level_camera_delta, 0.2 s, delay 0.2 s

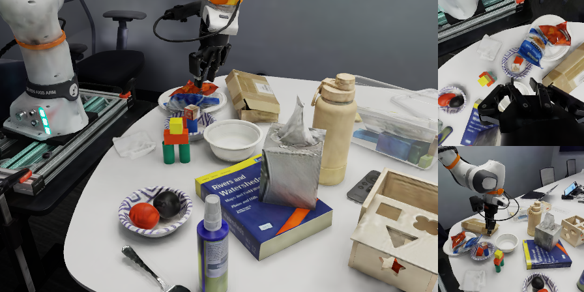R -38 398 986, -21 97 15, 61 0 80, 48. Camera 577, 0 52 86, 100 0 0

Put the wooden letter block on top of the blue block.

R499504497499500501499
